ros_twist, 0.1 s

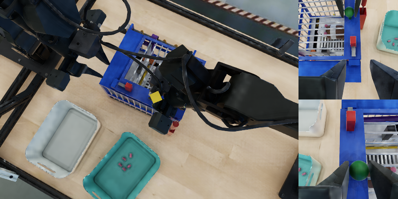R 10 46 190, -7 59 -81, 100 4 -6, 22. L -6 174 256, 2 -57 -82, -100 -3 0, 29. Camera -119 -3 732, 20 10 -97, 45 -89 0

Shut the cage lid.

right_twist: {linear: {x: -0.007, y: -0.004, z: -0.026}, angular: {x: -0.04, y: -0.13, z: 0.00}}
right_gripper: {position: 0.036}
left_twist: {linear: {x: 0.000, y: 0.000, z: 0.000}, angular: {x: 0.00, y: 0.00, z: 0.00}}
left_gripper: {position: 0.028}
